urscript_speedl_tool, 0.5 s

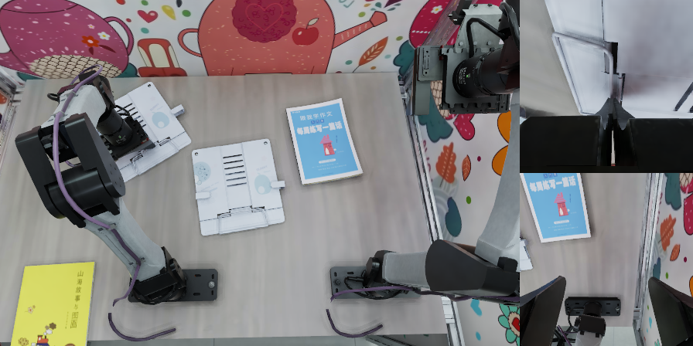R 302 491 304, -1 88 48, 100 0 2, 87. L -297 784 369, 7 100 -5, -56 8 82, 0. Camera 810, -1 94 35, 100 1 0

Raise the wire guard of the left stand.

speedl(in_tool([0.000, 0.000, 0.000, 0.00, 0.00, 0.00]), a=5) # right
rq_move(0) # right
speedl(in_tool([0.059, -0.019, 0.001, 0.00, 0.00, 0.31]), a=5) # left
rq_move(255) # left
